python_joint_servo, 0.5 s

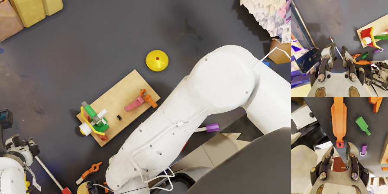R joints 13 -101 -39 -94 25 25 47, 240 66 32, -1 1 -100, 94 -33 -1, 38. L joints -6 -25 13 -112 -2 25 -43, 468 246 177, 47 -17 -87, -35 -94 0, 15. Camera 208 46 1001, 22 -15 -96, -56 -83 0
right.servo_j([0.226, -1.761, -0.688, -1.644, 0.429, 0.436, 0.820])
right.gripper.move(0.038)
left.servo_j([-0.113, -0.431, 0.232, -1.947, -0.031, 0.434, -0.757])
left.gripper.move(0.015)

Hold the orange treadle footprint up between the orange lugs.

right.servo_j([0.168, -1.747, -0.680, -1.619, 0.367, 0.444, 0.842])
right.gripper.move(0.037)
left.gripper.move(0.016)
